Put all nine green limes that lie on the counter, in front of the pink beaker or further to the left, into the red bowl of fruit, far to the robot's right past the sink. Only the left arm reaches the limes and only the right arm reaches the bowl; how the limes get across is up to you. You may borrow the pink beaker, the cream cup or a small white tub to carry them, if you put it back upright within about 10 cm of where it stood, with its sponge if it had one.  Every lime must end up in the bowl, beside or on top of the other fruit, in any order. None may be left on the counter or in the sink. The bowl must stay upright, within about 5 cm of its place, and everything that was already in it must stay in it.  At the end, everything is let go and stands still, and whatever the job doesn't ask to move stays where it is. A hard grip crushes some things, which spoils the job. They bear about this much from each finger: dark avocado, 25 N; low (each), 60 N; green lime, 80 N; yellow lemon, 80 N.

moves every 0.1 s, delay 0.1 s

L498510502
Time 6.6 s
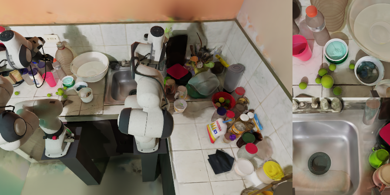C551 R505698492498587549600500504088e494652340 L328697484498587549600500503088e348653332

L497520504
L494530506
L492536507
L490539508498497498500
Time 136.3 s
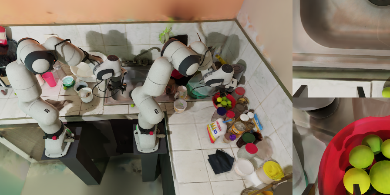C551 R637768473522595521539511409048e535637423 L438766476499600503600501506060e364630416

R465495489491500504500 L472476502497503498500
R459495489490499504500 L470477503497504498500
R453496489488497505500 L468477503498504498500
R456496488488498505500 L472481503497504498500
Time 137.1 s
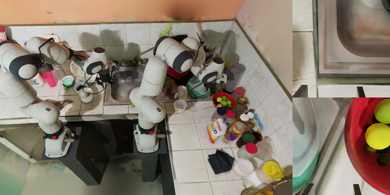C551 R616769474513599505548498412048e526633423 L418755481498600505600502503060e354625402

R451494487489495501509 L467491505498505497500
R458494486490497501509 L473493504498505497500
R455494487490496500500 L470496506498505497500
R453494487490495500500 L468498507499505497500
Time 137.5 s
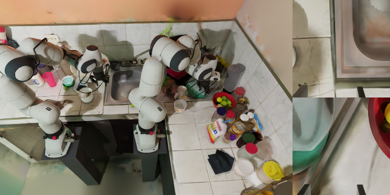C551 R605769475511599499554493416057e521631422 L408754484498600505600502500060e351624398

R460494486492496499500 L475499506499505497500
R456494488493495498500 L472502508499505496500
R453494488494493497500 L470505510500506496500
R460493488495495497500 L476505509500505496500
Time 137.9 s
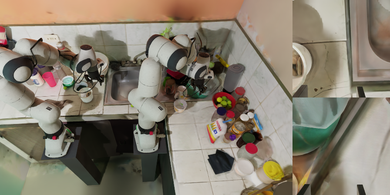C551 R594770476511599494560488421057e517629420 L397755486498600505600502498060e349624396

R456493489497494496500 L472507510500505496500
R454493490498492495500 L469508511500506497500
R461493490499494495500 L475507510500505497500
R457494491499493495500 L471508512501505497500
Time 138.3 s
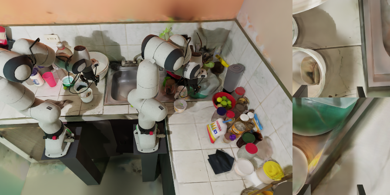C551 R583770476513599493567486427057e512627416 L388758489499600506600501495060e347624396

R455494492499492494500 L468509513501506498500
R462494492500493495500 L473507512501506498500
R458494493500493495500 L469509513501506498500
R456494493499492496500 L466510515502506499500
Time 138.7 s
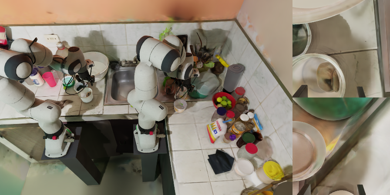C551 R572770477516599494573484434057e507625412 L379761491501600507600500493060e346624397

R463494492499494496500 L472509514501506499500
R459494493499493497500 L468512515501506499500
R457494492498492497500 L465514517501507500500
R464494491499493497500 L470513516501506500500
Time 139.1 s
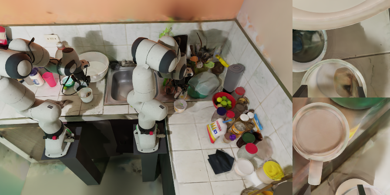C551 R560770478516599494579484441057e502625409 L370763494502600509599499490060e345624398

R461494491498493498500 L466516517501506500500
R458494490497492498500 L463517519501506500500
R464494489497494499500 L468515517501506501500
R460494489497493500500 L464517518500506501500
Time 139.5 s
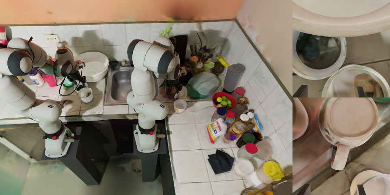C551 R549770479516598494585483449057e499624406 L360766497503599511599499487060e344624401

R456494488497493501500 L462518518500506501500
R462494489497495501500 L468515517500506501500
R458494488497494503500 L464516519500505501500
R456494488497493504500 L461517521501506500500
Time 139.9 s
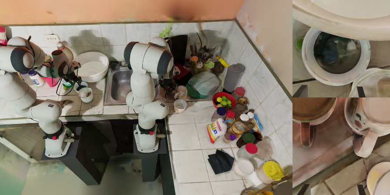C551 R538770479515599493588483456057e497624403 L351769499502599512599499485060e343625405

R464494488497494503500 L467515520501505500500
R461494487497493504500 L463517522500504500500
R457495486497492505500 L462518523500504500500
R464495486497493504500 L468515522500504499500
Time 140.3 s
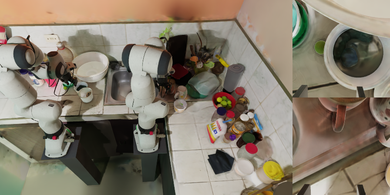C551 R527770479510599491592487463057e495624401 L341772501502599513598501482060e342625410

R461496486497493504500 L465517523500503499500
R458497485497493504500 L461519523
R465497486498494504500 L467517521
R462498485498494504500 L463518522
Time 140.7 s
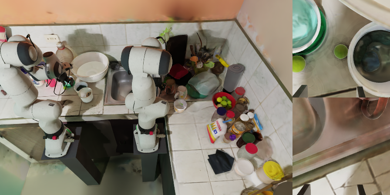C551 R515771478506599489595491471057e495624400 L331775505502599514598500481060e341627415

R460499483497494505500 L460519523
R466498484498495504500 L466517521
R463500483498495504500 L468517520
R461501482498495504500 L472516518
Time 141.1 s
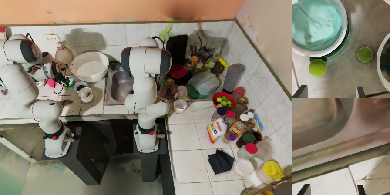C551 R504772477501599487597496477057e494624400 L322778507502599513598501481060e340628421

R467501483498495503500 L479514517
R465503482498495502500 L485511514
R462505481498496502500 L491509512
R469505483499497502500 L494507511
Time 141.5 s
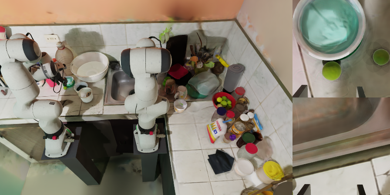C551 R493774475498599485598499482057e494624399 L318780509502599513598501481060e339630425

R467508482 L495507510
R465511482 L495507510
R471510484 L496507509
R470512484 L498506507
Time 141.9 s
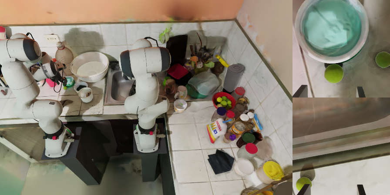C551 R482776472497599485599501486057e493624399 L317780511503599514598500480060e339630426

R473512484 L500504504
R474513485499503499500 L501501501
R479512487499503499500
R483512488499503499500 L501497499
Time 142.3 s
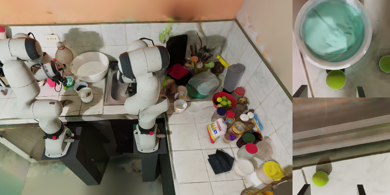C551 R474778469497599485599502487057e492624400 L316782512503599513598500479060e339632429

R486511489499503498500 L501497498
R488510489499503498500 L501497498
R489509489499503498500 L501497498
R490509490499503499500 L501497498
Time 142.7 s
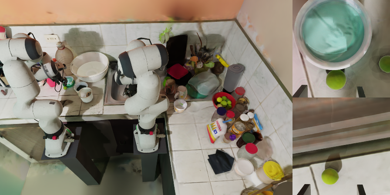C551 R470779468497599485599501487057e492624402 L316782512503599513598500479060e339632429

R491508490499504499500 L501497498
R491508490499504498500 L501497498
R492508491499503498500 L501497498
R495507492499503498500 L501497498
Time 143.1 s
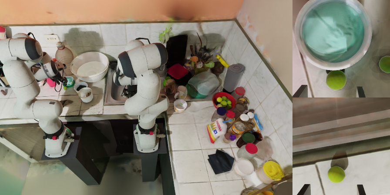C551 R468780467496599485599501486057e491624403 L316782512503599513598500479060e339631429

R497506493499503498500 L501498497
R499505494499503498500 L501500497
R499505494500503499500 L501500497
R499505495500503499500 L500501498
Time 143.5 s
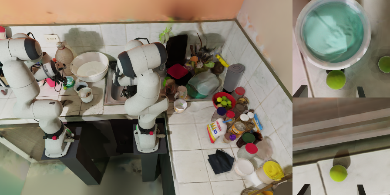C551 R467781466497599485599501486057e491624403 L316781512503599513598500479060e339631428

R499504495500503499500
R500503495
R501502497
hold
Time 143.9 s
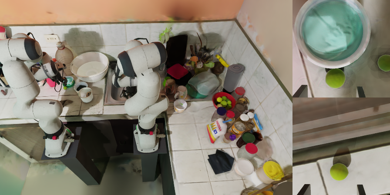C551 R467782465497599485599500484057e491624404 L317781512503599513598500479060e339631428

hold
hold
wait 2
R502508500 L500510501500501500495
R502517499 L501520502500501500495
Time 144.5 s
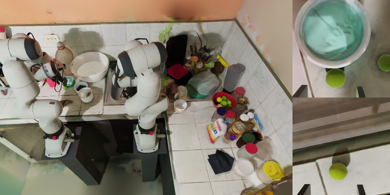C551 R467782465497599485599500483057e490624405 L317781512503599513598500479060e339631429

R502526498 L501529503
R501533497 L500537505
R500533497 L498539507
R499530498497498500500 L497537509
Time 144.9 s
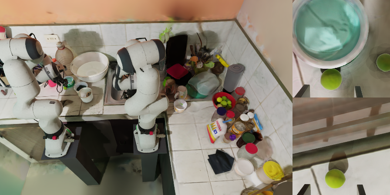C551 R468789464498599487598500482057e489625413 L318787510504599513598499478055e338633432

R498523500498498501500 L497530511
R497515503498497501500 L497523512
R496508505499497501500 L497515511
R496503506499497501500 L497511510
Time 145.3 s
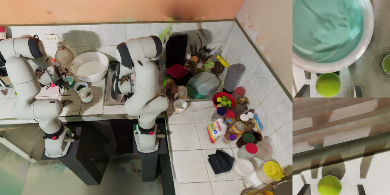C551 R468795463498599485598499481057e487627422 L318793511504599513598499478055e337636438

R496501506500497501500 L497508509
R497500505500497501500 L497507508
R497500505499497501500 L498508508
R498500504 L498508508
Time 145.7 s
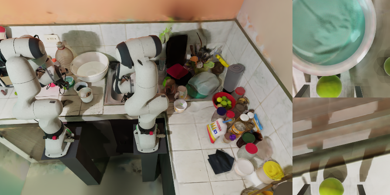C551 R468795464498599485598499482057e487627423 L317793512504599513598499478055e337637439

R499501502499498501484 L498508507500500501489
R500501500499499500484 L499507505500500501489
R500501498499500500484 L499504503500500501489
hold
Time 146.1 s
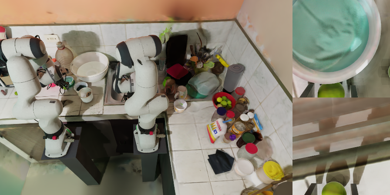C551 R467795464498599485599500484041e487628424 L317796513503599513598500478044e337638441

hold
L501497499
L502497499
L502497499
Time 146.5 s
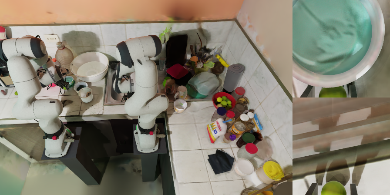C551 R467796464498599485599500484041e487628424 L317796514503599513598500478044e337639442

L501497499
L500497498
L499497498
L499498498
